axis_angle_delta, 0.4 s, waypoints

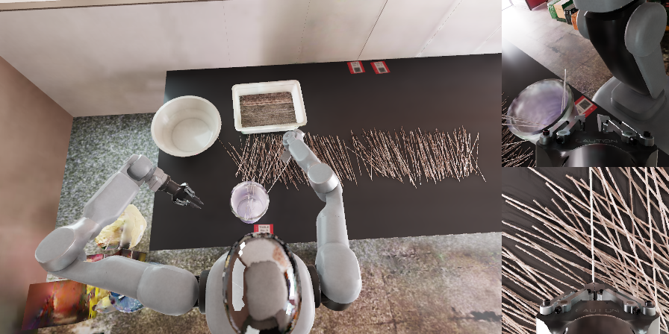R 635 -235 16, 13 -10 -99, 63 78 0, 1. L 305 224 327, -37 -68 -63, -71 65 -27, 19. Camera 52 12 1389, 37 -1 -93, -4 -100 -1

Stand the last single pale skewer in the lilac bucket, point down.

right position: 1.3 6.2 13.3; rotation: 0.44 -0.80 -0.41 10.7; gripper: 0.0
left rotation: -0.28 -0.81 -0.52 0.1; gripper: 2.0
